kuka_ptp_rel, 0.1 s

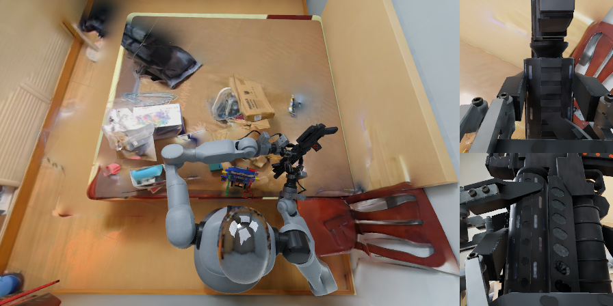R joints -98 57 26 126 48 33 15, 435 -302 453, 96 -12 25, 4 -84 -53, 84. L joints -15 -72 55 -97 -100 18 -6, 445 -295 488, 15 -94 -30, -88 -27 39, 45. Camera 68 44 1454, 32 2 -95, 8 -100 1

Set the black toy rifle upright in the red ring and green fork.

R: GRIP(48.6)
L: PTP_REL {A1 0.00, A2 0.00, A3 0.00, A4 -0.02, A5 0.00, A6 -0.01, A7 -0.05}
L: GRIP(0.0)
